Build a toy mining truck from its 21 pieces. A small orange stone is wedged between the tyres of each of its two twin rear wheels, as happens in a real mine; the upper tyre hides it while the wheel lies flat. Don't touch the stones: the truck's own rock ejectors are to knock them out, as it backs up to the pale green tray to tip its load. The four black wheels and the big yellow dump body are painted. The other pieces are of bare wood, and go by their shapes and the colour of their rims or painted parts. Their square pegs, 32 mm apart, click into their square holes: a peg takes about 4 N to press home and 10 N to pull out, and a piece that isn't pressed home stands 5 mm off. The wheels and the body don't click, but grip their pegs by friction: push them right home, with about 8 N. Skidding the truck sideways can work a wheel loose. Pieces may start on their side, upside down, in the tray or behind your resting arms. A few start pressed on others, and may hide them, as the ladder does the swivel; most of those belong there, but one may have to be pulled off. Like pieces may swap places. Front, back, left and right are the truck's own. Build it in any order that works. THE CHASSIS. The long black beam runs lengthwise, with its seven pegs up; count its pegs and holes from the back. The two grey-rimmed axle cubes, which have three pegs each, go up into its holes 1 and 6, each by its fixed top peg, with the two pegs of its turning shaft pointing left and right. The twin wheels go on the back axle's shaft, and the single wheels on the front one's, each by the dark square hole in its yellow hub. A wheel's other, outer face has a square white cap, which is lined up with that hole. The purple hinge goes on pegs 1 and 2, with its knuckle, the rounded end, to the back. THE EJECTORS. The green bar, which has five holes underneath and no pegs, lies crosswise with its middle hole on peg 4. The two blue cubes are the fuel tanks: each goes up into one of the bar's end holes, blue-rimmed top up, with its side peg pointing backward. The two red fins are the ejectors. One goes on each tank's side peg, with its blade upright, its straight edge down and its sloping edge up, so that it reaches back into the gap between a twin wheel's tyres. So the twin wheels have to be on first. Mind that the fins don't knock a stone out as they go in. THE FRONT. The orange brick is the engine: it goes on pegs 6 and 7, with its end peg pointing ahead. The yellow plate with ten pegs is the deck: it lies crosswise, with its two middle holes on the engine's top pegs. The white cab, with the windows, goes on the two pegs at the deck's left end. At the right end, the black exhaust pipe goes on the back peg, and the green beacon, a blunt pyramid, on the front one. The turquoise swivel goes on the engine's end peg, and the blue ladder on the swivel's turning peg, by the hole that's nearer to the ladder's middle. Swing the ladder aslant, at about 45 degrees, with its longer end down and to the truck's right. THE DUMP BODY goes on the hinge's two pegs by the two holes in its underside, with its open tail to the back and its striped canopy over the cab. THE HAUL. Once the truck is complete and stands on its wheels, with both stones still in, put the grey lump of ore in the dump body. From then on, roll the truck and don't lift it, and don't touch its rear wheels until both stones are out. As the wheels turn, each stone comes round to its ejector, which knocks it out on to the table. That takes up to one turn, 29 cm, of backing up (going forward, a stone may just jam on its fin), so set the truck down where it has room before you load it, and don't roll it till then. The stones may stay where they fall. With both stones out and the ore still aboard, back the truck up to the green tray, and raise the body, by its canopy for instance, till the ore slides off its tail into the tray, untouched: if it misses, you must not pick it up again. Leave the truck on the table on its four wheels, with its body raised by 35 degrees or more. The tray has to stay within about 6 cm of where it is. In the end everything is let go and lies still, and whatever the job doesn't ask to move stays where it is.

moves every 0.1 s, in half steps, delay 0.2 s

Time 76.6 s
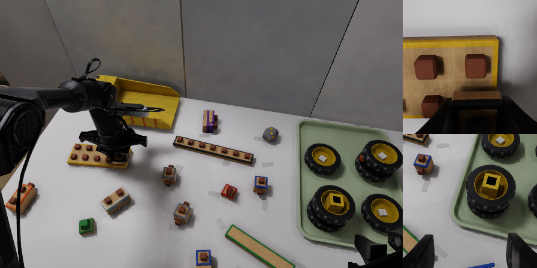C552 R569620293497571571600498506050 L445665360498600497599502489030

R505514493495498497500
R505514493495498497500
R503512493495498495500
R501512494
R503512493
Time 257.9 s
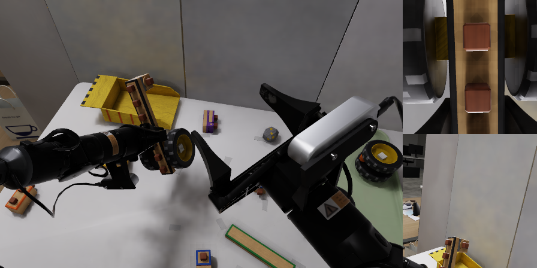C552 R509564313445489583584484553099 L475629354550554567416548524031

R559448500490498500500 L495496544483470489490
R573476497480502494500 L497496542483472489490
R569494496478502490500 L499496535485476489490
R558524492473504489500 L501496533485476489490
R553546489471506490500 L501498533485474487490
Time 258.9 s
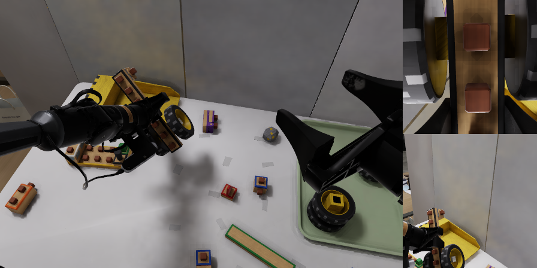C552 R533561313451511587587494550099 L472632369531566568421558479031

R548582484471514490500 L510502518483476487490
R547582482470516492500 L512502518483476487490
R534556487480510494500 L511498512488484490490
R534554485481510496500 L512498510487484488490
R539560482478512494500 L514500509485484489490
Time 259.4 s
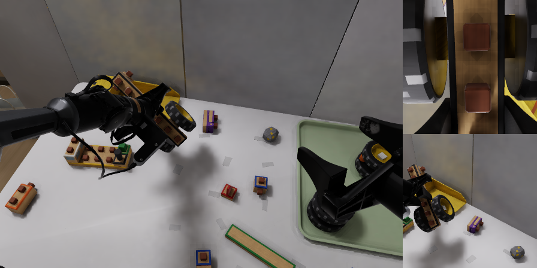C552 R543577311461530587591496541099 L472634374524573564429558460031

R544574476474516495500 L515502511483480487490
R529554482481510496500 L511498506488486490490
R533556481481512496500 L515498503487486488490
R538560478480514494500 L517500505485484489490
R545574472476518495500 L522502506483480487490
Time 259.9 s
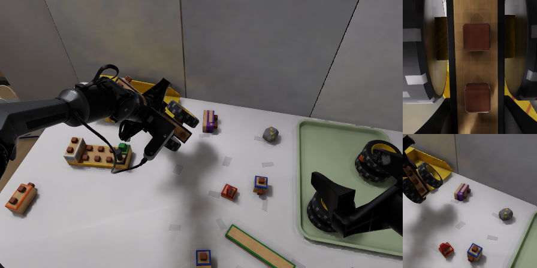C552 R550589307470543585594499534099 L473637375521578559438557446031

R532554479481514496500 L517498505487486488490
R532554477481514496500 L520500500485486489490
R537558474481516496500 L522502499483484487490
R543570471478516494500 L525502501481482486490
R544576466476518495500 L532506497476478485490
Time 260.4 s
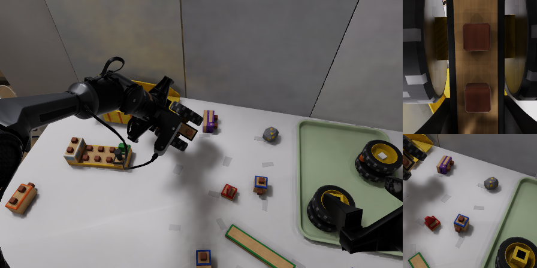C552 R557599303480553582597500524099 L475639376520583552448554434031

R541576463474518495500 L538506494472476481490
R531558471481512496500 L531502493476482485490
R527552472483512495500 L536502488474482485490
R525552472483510495500 L544504487470480482490
R523550473483510497500 L553506481465478481490
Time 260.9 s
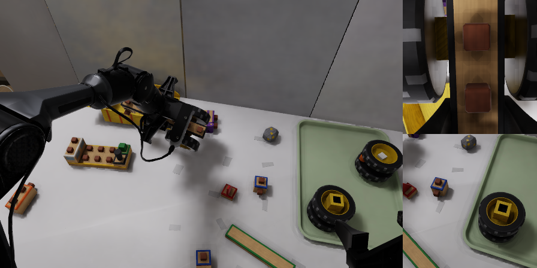C552 R565613297491565576599499512099 L480643376521589540462546419031

R519544474485508495500 L558504475463478479490
R510528481491504496500 L561502471461480478490
R506514489494502499500 L563498468459482478490
R501508494 L562494466461486478490
R499506494 L562492464461488480490
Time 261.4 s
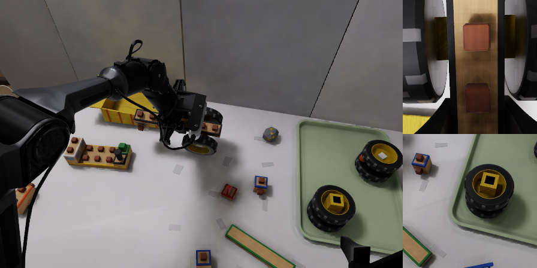C552 R569621293497570571600498506099 L488646374527593524478530407031

R497504495 L558494465465490481490
R497504495 L552498467468492484490
R497504495 L537496474477496488490
R497504495 L525502481486498493490
R497504495 L515506485493500495490
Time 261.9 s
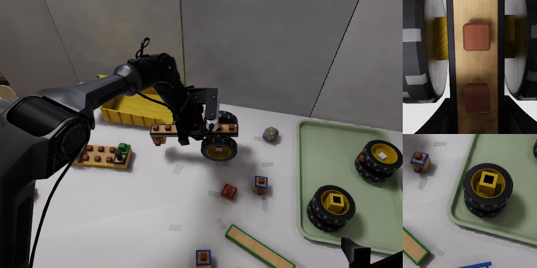C552 R570621293498571571600497507099 L499649370538593504491508401031

R497504495 L512508489495500497490
R497504495 L512510489
R497504495 L512508489
R497504495 L510508490
R497504495 L510508490
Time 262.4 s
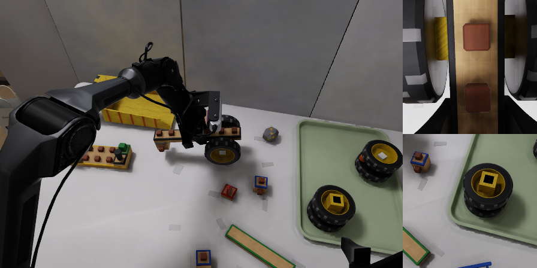C552 R570621293498571571600497507099 L500652369539592500492504400031

R497504495 L510508490
R497504495 L508504488
R497504495 L508498488
R497504495 L510492490
R497504495 L510490490
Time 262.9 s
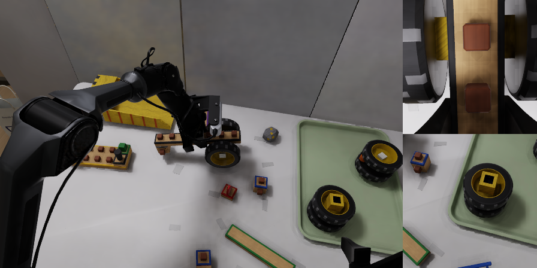C552 R570621293498571571600497507099 L500655369539592500493503400031

R497504495 L510490490
R497504495 L510490490
R497504495 L510490490
R497504495 L510490490
R497504495 L507490492
R497504495 L503492495
R497504495 L501494496
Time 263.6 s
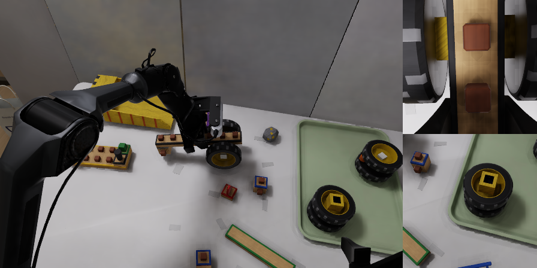C552 R570621293498571571600497507099 L501655368539592500492503400031

R497504495 L500494498
R497504495 L500494498
R497504495 L499494496
R497504495 L499494496
R497504495 L499494496
R497504495 L500494498
R497504495 L500494498
R497504495 L500494498
R497504495 L500494498
R497504495 L500494498
R499504494 L500494498
R497504495 L500494498
R497504495 L500494498
R497504495 L500494500
R497504495 L500494500
R497504495 L500496500
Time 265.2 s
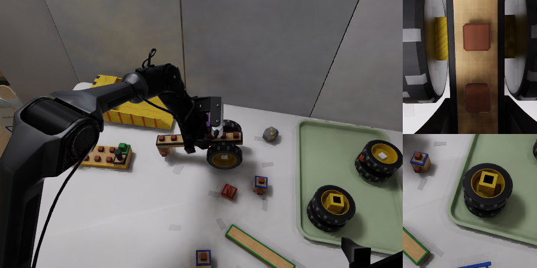C552 R570621293498571571600496507099 L502655368540592500492503400031

R497504495
R497504495
R497504495
R497504495
R497504495
R497504495
R497504495
R497504495
R497504495
R497504495
R497504495
R497504495
R497504495
R497504495
R499504494
R499504494
R497504495
R497504495 L500508502
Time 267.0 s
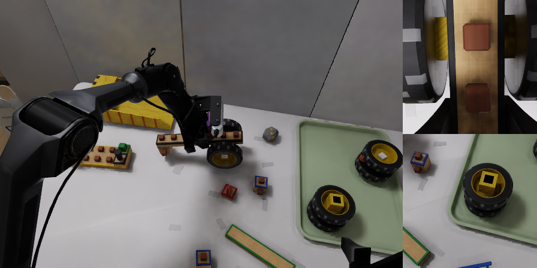C552 R570621293498571571600497507099 L502654368540592500492503400031

R497504495 L500516502
R497504495 L500520502
R497504495 L500526502
R497504495 L501528504
R497504495 L501526504
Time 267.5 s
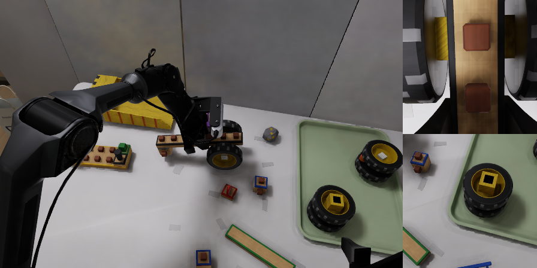C552 R570621293498571571600497507099 L502655367540592499491503400031

R497504495 L499526504
R497504495 L498526502
R497504495 L499522504
R497504495 L499520504
R497504495 L499516504
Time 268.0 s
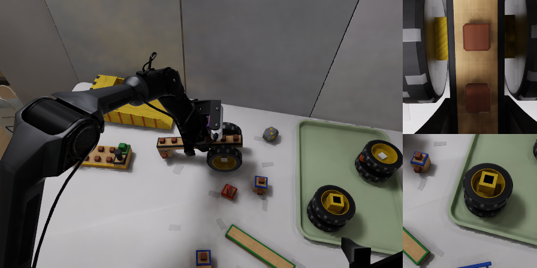C552 R570621293498571571600497507099 L502657367540592499491503400031

R497504495 L499514504
R497504495 L499514504
R497504495 L499514504
R497504495 L499514504
R497504496 L499512504
R497504496 L498508502
R497502496
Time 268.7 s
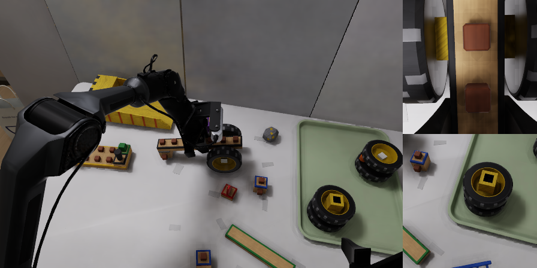C552 R570621293498571570600497507099 L502659368540592499491503400031

R497502496
R497502496
R497502496
R497502496 L500502500
R497502496 L502502500
R497502496 L502502500500500500514
R497502496 L502502500500500500507
R498502498
hold
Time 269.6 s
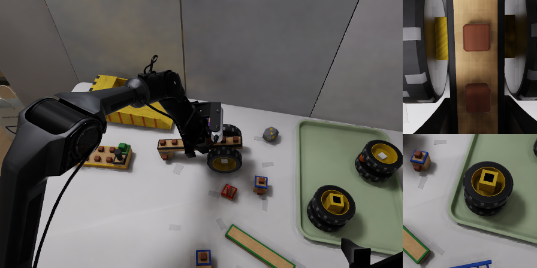C552 R570621293498571570600497507099 L502659368540591499492503400036

hold
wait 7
L496486501
L494470501
L486446501498494500500
L480424500496488499500
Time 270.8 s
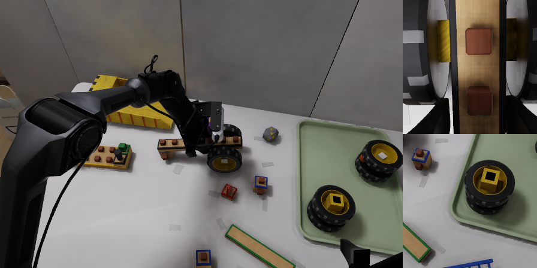C552 R569622292497572570600497507099 L502659368541591500492504400038

L480436502489476498500
L480458504484464499500
L481480506480456500500
L480490504478454501500
L480490504478454501520
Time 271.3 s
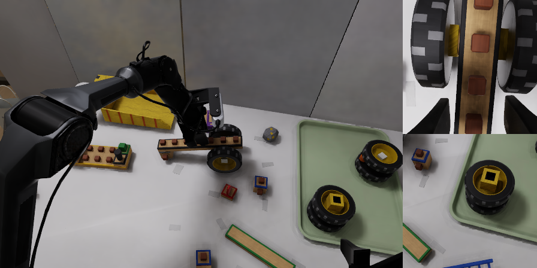C552 R569622292497572570600497507099 L501650368541591499504498400038

L480488504478454501520
L482490502478452501510
L482490502478452501500
L482490502478452501500
L480492500478452501500
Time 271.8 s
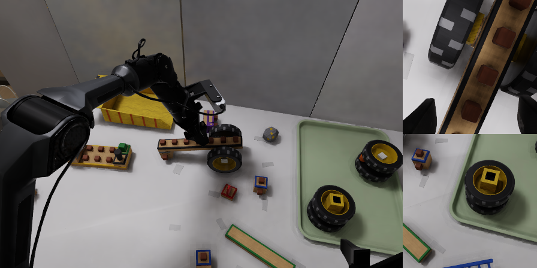C552 R569622292497572570600497507099 L498649368540592499531485406057

L480492500478452501500
L480492500478454501500
L482492500478454501500
L482494500478454501500
L481494498478452501500
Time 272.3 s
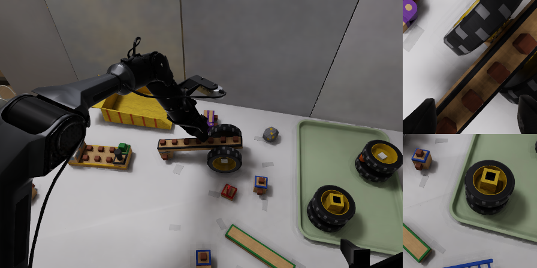C552 R569622292497572570600497507099 L496648368540592499559473424057

L479492498478452501500
L480492500478452501500
L482492502478452501500
L482492500478452501500
L481492498477454499500
